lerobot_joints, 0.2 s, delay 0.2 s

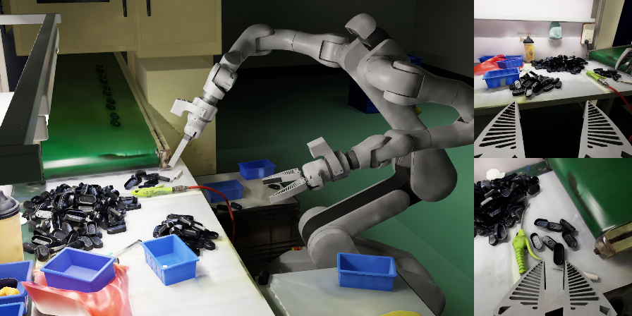R joints 50 -40 -109 -107 151 -5 -62, 629 -73 80, 51 5 -86, -12 -99 -13, 35. L joints 127 -3 -8 -164 -6 16 -5, 349 260 101, 94 0 -33, 0 -100 0, 119. Camera 603 1720 740, -10 -93 -34, -99 11 0
{"right_j1.pos": 50.4, "right_j2.pos": -40.2, "right_j3.pos": -109.2, "right_j4.pos": -107.0, "right_j5.pos": 151.2, "right_j6.pos": -5.0, "right_j7.pos": -62.2, "right_grip.pos": 29, "left_j1.pos": 127.0, "left_j2.pos": -3.2, "left_j3.pos": -8.3, "left_j4.pos": -164.1, "left_j5.pos": -5.6, "left_j6.pos": 16.1, "left_j7.pos": -5.1, "left_grip.pos": 99}

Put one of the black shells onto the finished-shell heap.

{"right_j1.pos": 49.3, "right_j2.pos": -36.0, "right_j3.pos": -113.5, "right_j4.pos": -96.8, "right_j5.pos": 150.0, "right_j6.pos": -8.0, "right_j7.pos": -54.6, "right_grip.pos": 31, "left_j1.pos": 127.0, "left_j2.pos": -3.2, "left_j3.pos": -8.3, "left_j4.pos": -164.1, "left_j5.pos": -5.6, "left_j6.pos": 16.1, "left_j7.pos": -5.1, "left_grip.pos": 99}
